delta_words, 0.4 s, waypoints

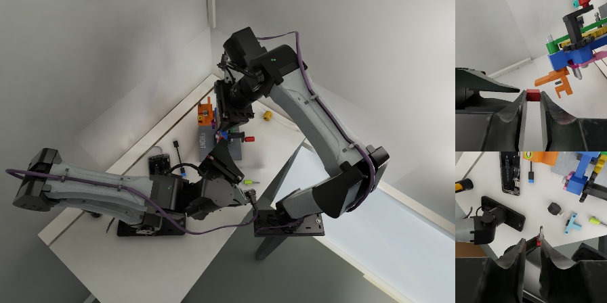R -11 579 380, -49 85 16, 86 45 26, 17. L -8 615 342, 46 25 85, -42 91 -4, 15. Camera 837, 1 88 47, 100 -1 0

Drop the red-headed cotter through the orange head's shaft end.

R right 7 down 1 away 1 tipright 2 close 1 L down 2 tipaway 0 close 13
